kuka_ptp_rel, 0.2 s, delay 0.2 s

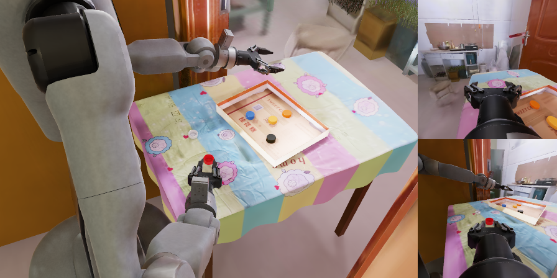R joints -70 39 -32 91 22 25 -6, 273 -43 36, 48 82 -31, 86 -51 0, 28. L joints 64 -80 -29 -75 -7 5 9, 662 215 102, 95 -16 -27, -17 -99 0, 102. Camera -13 -680 896, 28 61 -74, 91 -41 0

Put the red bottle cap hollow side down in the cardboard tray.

R: PTP_REL {A1 -0.01, A2 -0.15, A3 0.06, A4 0.09, A5 0.07, A6 0.07, A7 -0.06}
R: GRIP(17.3)
